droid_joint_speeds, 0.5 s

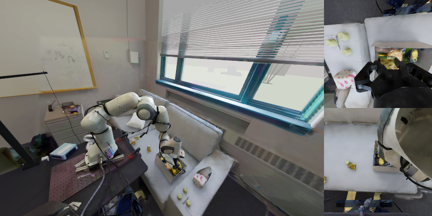R joints -40 59 0 -108 -5 169 -29, 427 -361 169, -2 -1 -100, 12 99 -1, 50. Camera -73 -677 1075, 62 64 -45, 74 -67 6

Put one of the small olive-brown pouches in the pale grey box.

[0.00, 0.26, 0.00, 0.24, 0.00, 0.02, -0.01, 0.73]
